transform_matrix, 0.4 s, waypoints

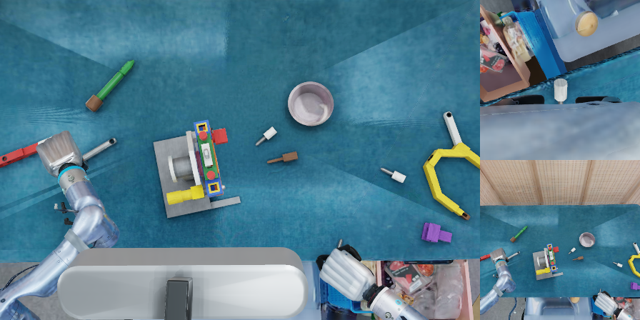R 185 -259 48, 11 -4 -99, 36 93 0, 36, tips -17 92 119, -34 118 143, -35 76 91, -47 74 74, -61 70 60. L 423 353 46, 13 -20 -97, 84 55 0, 36, tips 10 93 121, 30 119 147, 31 83 91, 43 84 73, 56 79 58. Camera 235 -33 1152, 16 0 -99, 1 -100 0
right matrix: -0.927 0.356 0.114 0.185 0.354 0.934 -0.041 -0.259 -0.121 0.003 -0.993 0.048; gripper: 0.036; thumb: -0.017 0.092 0.119; index: -0.034 0.118 0.143; middle: -0.035 0.076 0.091; ring: -0.047 0.074 0.074; little: -0.061 0.070 0.060
left matrix: -0.532 0.836 0.134 0.423 0.811 0.549 -0.201 0.353 -0.241 0.001 -0.970 0.046; gripper: 0.036; thumb: 0.010 0.093 0.121; index: 0.030 0.119 0.147; middle: 0.031 0.083 0.091; ring: 0.043 0.084 0.073; little: 0.056 0.079 0.058

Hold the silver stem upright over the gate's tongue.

right matrix: -0.928 0.355 0.114 0.185 0.352 0.935 -0.040 -0.259 -0.120 0.003 -0.993 0.048; gripper: 0.040; thumb: -0.017 0.092 0.118; index: -0.034 0.117 0.143
left matrix: -0.525 0.840 0.139 0.429 0.815 0.543 -0.203 0.343 -0.246 0.006 -0.969 0.013; gripper: 0.041; index: 0.030 0.118 0.147
